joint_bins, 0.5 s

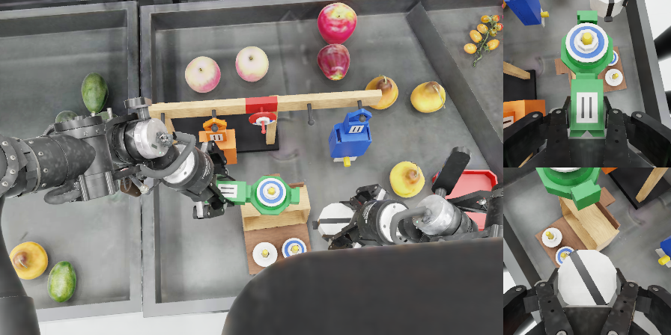R joints 68 -28 -29 96 83 -12 12, 296 -113 171, 21 40 -89, 87 -49 -1, 68. L joints -85 18 32 -74 -67 9 30, 345 88 215, -2 -43 -90, -100 5 0, 39. Camera 101 48 1053, 33 0 -94, -1 -100 0

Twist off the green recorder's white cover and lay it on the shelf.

74 145 144 83 134 151 153 165 128 128 128 128 128 128 128 0
